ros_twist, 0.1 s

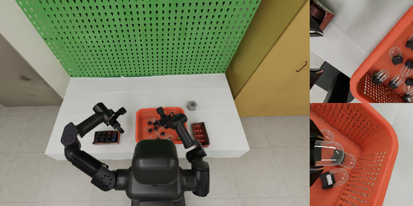R 501 13 109, 30 54 -79, 61 -74 -27, 40. L 392 290 205, -17 -30 -94, -71 -62 33, 54. Camera -89 -21 1403, 53 3 -85, 1 -100 -2

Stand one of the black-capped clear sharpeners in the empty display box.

right_twist: {linear: {x: -0.083, y: 0.095, z: 0.056}, angular: {x: 0.50, y: 0.06, z: -0.39}}
right_gripper: {position: 0.000}
left_twist: {linear: {x: 0.036, y: -0.120, z: 0.024}, angular: {x: -0.17, y: 0.26, z: 0.65}}
left_gripper: {position: 0.055}
